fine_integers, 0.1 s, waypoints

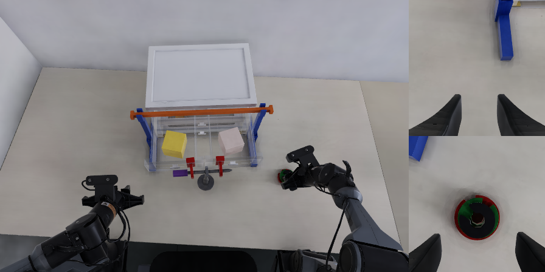R 266 -298 85, 29 13 -95, 43 -90 1, 66. L 174 250 157, 60 3 -80, 7 -100 1, 30. Camera 10 -6 937, 41 2 -91, 5 -100 0
26638,-29802,8535,-29698,-6664,-4820,6577,17446,24955,15727,-29711,-1105,-9897,3040

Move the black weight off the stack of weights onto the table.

26638,-29802,8535,-29645,-6581,-4756,6600,17323,25015,15705,-29714,-1100,-9895,3162
